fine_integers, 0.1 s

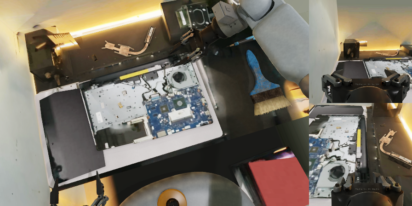R 638 -157 17, 1 72 -69, 100 0 1, 45. L 373 209 123, 95 -13 -28, -13 -99 1, 102. Camera 346 3 749, 22 -7 -97, -31 -95 -1
63807,-15733,1714,-17506,-17508,-7508,4461,37287,20862,12264,24377,-1440,18343,10180

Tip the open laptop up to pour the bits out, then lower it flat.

63773,-15776,1715,-17538,-17466,-7516,4385,37281,20837,12253,24375,-1437,18341,10180
